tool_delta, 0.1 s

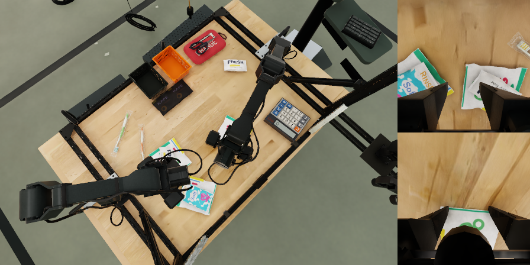R 122 874 148, -1 100 -4, -91 1 42, 78. L -131 781 8, -1 100 0, -67 -1 75, 44. Camera 888, 0 97 25, 100 0 0

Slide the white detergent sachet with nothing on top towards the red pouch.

R453502500500494501499
